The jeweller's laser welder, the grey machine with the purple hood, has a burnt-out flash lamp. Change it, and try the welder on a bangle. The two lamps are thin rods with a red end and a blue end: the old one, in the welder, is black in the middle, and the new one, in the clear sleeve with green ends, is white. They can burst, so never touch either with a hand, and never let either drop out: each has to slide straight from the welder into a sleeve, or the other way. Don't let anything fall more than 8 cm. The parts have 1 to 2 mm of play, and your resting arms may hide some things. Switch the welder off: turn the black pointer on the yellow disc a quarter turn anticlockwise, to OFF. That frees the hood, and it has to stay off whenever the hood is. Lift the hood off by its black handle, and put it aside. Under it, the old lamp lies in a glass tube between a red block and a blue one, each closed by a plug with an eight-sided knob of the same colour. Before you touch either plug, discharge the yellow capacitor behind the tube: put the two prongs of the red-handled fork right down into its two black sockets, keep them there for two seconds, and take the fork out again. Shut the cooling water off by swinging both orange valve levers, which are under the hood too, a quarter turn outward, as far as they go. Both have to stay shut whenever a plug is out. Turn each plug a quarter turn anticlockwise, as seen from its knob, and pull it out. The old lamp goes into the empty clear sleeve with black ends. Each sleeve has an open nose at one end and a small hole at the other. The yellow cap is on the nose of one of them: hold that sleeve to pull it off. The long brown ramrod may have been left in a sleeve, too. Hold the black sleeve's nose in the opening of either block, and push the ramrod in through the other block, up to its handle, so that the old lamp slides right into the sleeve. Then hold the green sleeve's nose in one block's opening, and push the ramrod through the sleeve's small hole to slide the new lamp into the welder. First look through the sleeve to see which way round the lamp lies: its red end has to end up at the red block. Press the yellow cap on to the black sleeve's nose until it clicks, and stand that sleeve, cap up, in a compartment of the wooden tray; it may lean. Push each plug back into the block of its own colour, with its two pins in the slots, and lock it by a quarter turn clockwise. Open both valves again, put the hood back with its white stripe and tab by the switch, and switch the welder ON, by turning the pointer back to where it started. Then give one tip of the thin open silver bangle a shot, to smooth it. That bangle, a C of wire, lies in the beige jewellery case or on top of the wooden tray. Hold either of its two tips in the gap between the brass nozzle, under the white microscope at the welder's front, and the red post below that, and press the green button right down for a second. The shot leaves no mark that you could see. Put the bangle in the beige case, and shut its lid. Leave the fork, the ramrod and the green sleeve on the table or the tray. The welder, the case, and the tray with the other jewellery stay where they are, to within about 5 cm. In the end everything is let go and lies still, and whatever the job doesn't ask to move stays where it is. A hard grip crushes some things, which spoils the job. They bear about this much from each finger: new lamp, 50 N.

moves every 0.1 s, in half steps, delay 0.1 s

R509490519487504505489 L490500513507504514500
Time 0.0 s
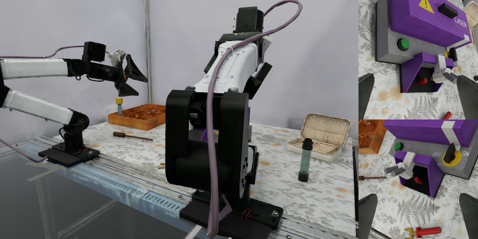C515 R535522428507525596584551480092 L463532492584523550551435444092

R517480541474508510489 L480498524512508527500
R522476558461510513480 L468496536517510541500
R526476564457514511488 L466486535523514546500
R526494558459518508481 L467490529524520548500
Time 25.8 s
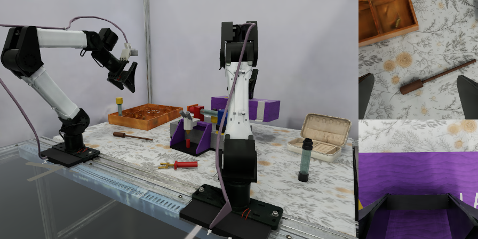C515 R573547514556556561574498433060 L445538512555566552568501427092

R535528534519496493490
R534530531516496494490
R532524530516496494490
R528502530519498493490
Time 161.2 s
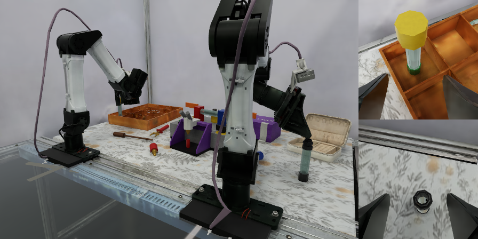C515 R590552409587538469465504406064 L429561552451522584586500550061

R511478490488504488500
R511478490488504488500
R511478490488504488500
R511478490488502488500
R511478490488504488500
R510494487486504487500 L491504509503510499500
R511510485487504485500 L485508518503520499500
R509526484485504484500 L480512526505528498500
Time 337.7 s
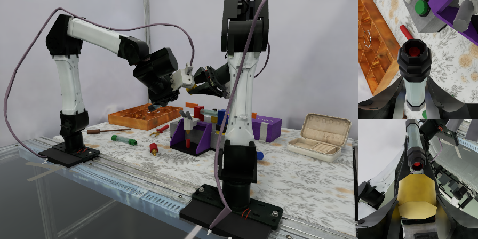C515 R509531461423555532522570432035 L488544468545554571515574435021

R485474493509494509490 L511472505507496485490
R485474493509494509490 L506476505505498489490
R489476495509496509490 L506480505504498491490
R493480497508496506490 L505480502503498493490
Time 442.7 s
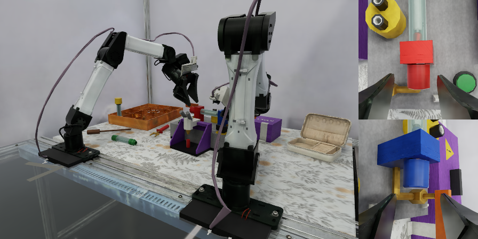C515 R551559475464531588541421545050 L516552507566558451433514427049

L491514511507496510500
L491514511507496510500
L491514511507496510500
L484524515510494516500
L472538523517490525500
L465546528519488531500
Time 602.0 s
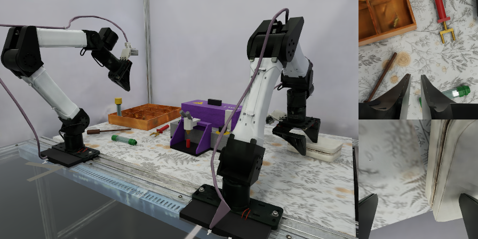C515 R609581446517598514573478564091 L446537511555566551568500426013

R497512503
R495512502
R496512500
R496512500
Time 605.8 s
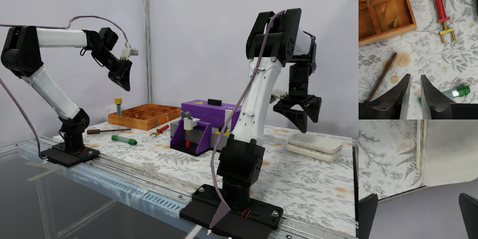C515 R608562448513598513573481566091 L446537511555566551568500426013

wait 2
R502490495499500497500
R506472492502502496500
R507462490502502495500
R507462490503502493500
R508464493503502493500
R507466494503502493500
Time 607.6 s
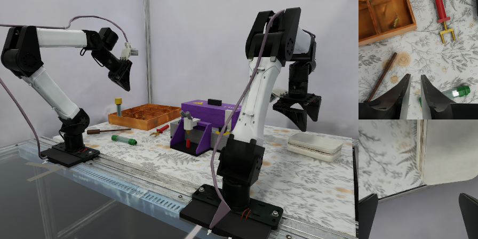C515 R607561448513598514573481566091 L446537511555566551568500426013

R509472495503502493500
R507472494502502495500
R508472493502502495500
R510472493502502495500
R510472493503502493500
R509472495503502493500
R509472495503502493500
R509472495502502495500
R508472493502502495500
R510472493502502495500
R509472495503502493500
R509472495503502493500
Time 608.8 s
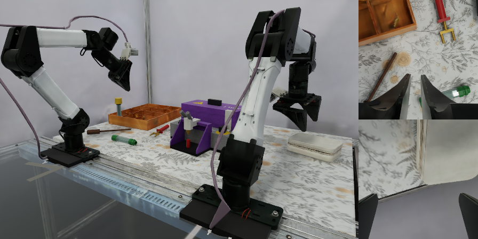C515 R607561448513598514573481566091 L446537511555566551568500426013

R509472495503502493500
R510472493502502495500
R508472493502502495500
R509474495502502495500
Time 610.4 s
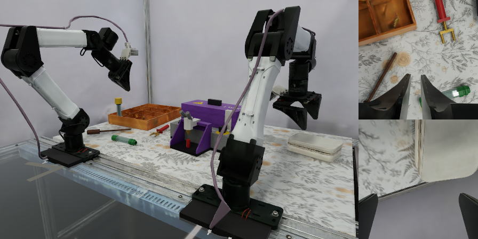C515 R607559448514598515573479565091 L446537511555566551568500426013

R506492496
R506498496
R506500496
R506500496
R505500498
R506500496
R506500496
R506500496
R506500496
R506500496
R505500498
R503502497
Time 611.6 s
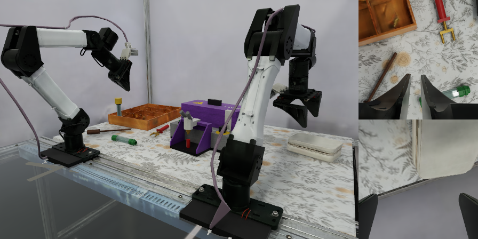C515 R607557448515598516572478565091 L446537511555566551568500426013

R503502497
R503504497
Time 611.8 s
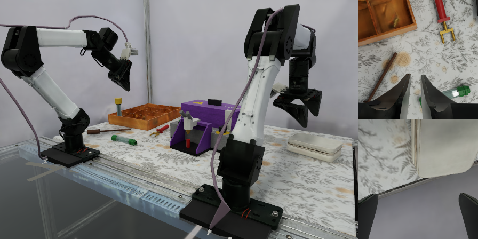C515 R608557448516597516572478565091 L446537511555566551568500426013

done
